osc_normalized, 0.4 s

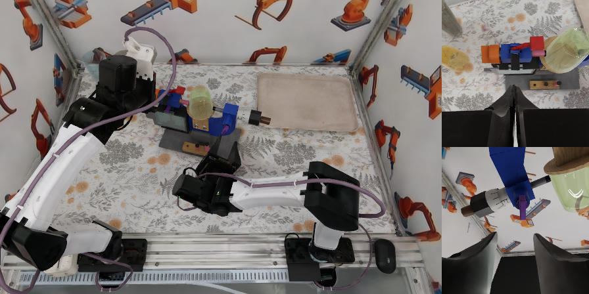R 258 -26 209, 96 -14 -23, 22 89 39, 44. L 342 170 322, 83 -23 -51, -27 -96 1, 0. Camera -172 7 954, 49 -2 -87, -1 -100 2

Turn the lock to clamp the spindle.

[0.030, 0.026, 0.000, -0.063, -0.006, -0.003, 0.09, 0.000, 0.000, 0.000, 0.000, 0.000, 0.000, 1.00]
